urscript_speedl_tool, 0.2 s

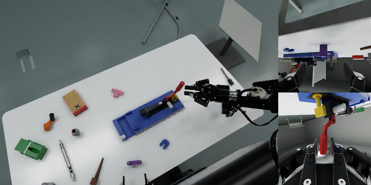R 209 716 367, -96 18 21, -24 -18 -95, 29. L -18 786 29, -9 53 84, -99 1 -11, 79. Camera 847, 0 89 45, 100 0 0

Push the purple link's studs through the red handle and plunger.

speedl(in_tool([0.000, 0.002, 0.001, 0.00, 0.00, 0.00]), a=5) # right
rq_move(168) # right
speedl(in_tool([-0.004, -0.002, 0.030, -0.01, -0.04, 0.04]), a=5) # left
rq_move(23) # left
